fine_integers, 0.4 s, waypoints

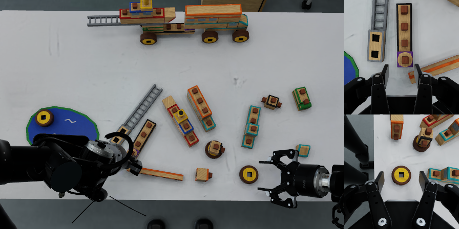R 244 -216 87, 15 62 -77, 99 -10 11, 65. L 305 148 66, 21 -12 -97, -51 -86 0, 45. Camera 166 21 1005, 26 0 -97, -1 -100 0
24411,-21607,8683,-19293,-18145,-8022,6528,30454,14837,6563,29455,-8105,3690,4506

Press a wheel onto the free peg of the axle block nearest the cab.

25496,-22186,4823,-17489,-20640,-4672,6530,33748,26101,13391,29525,-8008,3796,4690
